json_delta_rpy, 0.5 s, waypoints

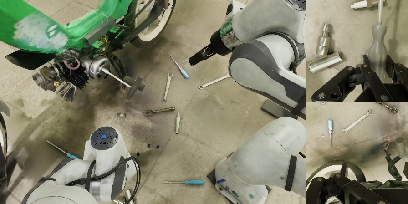R 350 -354 394, 50 -1 -87, 2 100 0, 88. L 285 65 93, 2 1 -100, 80 -60 1, 30. Camera 50 86 904, 42 -33 -85, -61 -79 0

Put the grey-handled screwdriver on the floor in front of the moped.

{"left": {"position": {"x": -37.4, "y": -80.4, "z": -35.4}, "rotation": {"roll": -0.3, "pitch": 1.0, "yaw": -45.6}, "grip": 0.00}}
